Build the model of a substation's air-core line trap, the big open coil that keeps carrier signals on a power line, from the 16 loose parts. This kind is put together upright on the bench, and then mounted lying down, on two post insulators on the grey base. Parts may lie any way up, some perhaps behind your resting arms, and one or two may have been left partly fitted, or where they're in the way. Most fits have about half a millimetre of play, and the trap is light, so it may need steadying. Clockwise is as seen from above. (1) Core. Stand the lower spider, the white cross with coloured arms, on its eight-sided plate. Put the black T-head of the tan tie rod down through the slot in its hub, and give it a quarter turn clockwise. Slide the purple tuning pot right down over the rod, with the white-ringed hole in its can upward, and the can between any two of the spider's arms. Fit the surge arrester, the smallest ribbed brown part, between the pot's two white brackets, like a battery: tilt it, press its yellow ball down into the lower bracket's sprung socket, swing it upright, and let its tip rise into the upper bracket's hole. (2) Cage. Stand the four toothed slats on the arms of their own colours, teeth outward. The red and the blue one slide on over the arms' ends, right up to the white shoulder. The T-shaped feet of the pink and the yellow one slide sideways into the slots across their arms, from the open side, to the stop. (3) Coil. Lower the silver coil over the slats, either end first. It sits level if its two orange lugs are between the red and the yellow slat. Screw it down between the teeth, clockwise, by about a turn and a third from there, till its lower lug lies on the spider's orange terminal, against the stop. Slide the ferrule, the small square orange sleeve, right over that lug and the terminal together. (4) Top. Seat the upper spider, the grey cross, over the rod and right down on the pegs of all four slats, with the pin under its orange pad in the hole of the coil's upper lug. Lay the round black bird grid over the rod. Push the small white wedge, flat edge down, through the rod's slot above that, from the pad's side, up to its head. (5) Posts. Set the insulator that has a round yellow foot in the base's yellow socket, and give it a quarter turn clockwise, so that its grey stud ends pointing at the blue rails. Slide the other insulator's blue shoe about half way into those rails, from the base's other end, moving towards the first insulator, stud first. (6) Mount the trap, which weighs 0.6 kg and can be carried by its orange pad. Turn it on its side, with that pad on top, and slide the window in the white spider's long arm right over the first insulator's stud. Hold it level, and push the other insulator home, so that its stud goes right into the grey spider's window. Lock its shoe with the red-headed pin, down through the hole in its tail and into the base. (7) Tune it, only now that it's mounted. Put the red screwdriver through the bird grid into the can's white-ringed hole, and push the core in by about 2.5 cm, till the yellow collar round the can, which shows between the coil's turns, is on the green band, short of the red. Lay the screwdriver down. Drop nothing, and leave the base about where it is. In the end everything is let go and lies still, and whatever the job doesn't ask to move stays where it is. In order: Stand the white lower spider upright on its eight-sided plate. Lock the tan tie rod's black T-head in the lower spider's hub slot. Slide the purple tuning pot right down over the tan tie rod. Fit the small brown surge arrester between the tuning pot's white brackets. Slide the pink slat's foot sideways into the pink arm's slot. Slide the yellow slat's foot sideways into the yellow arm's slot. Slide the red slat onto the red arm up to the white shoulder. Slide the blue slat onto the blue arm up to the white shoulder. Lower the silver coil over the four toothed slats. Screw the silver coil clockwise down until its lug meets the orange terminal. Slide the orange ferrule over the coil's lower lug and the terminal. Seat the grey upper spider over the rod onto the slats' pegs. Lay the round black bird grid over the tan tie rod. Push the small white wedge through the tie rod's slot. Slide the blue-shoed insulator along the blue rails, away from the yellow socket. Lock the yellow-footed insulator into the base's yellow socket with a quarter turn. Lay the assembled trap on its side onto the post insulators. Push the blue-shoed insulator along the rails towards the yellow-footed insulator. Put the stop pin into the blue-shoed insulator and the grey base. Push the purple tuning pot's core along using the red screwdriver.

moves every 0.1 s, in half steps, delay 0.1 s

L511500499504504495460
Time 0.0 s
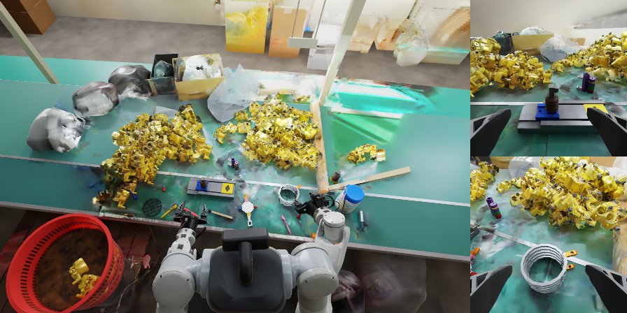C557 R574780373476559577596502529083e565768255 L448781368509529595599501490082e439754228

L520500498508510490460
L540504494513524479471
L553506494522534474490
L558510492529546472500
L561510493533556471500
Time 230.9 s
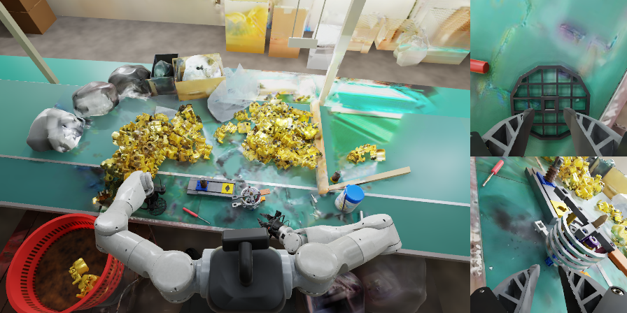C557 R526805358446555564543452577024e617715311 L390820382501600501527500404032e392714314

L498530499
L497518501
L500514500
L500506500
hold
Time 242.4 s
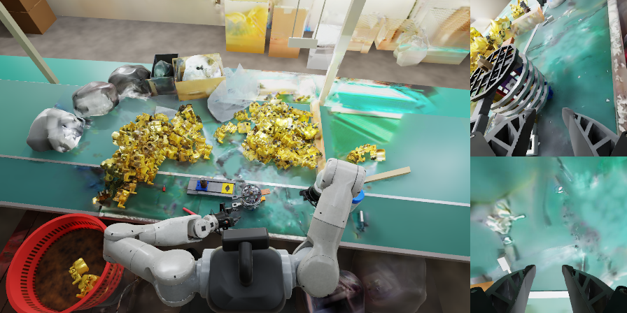C557 R591806382490599508401491496032e577674342 L500807363573554542514549414029e394728309

R572516531489458484500 L499506497
R552528520492476491500
R532538511496490494500
R515534501
R503524499
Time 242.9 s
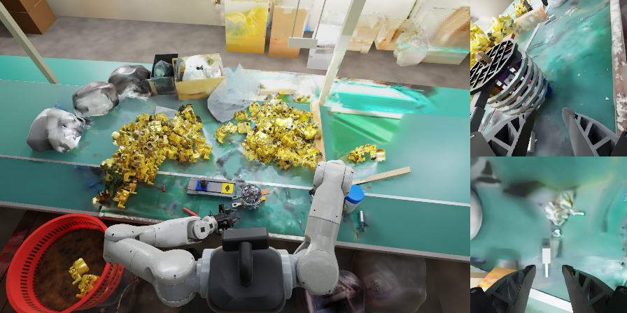C557 R604812387500600499404500471032e576685347 L500809363573554543516548414029e394729308

R500512500
R499504502
hold
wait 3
R500514500502500501500
R501526498
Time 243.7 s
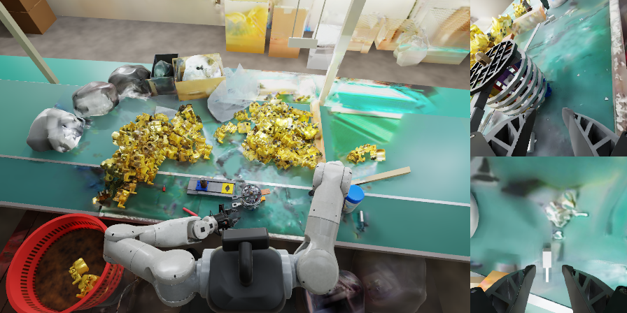C557 R604814388500600499404500471032e576688348 L500809363573554543515548413029e394729308

R501540496502500501500
R501548498
R501544496
R501534498
R499522502
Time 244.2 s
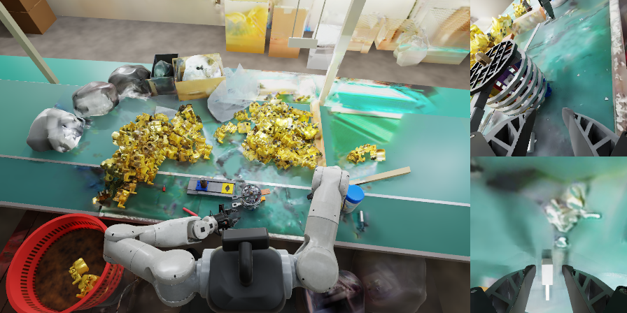C557 R604824387500600501404500471032e577696349 L500809363573554543515548413029e394729308

R500516500
R500508500
hold
hold
hold
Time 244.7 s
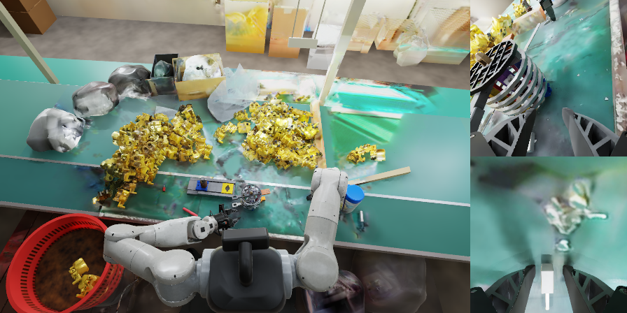C557 R604827387500600500404500471032e577699349 L500809363573554543515548413029e394729308

R502500501502500501469
R500500500502500501469
R501500498500502500482
R500500500500500500490
R500500500500500500490
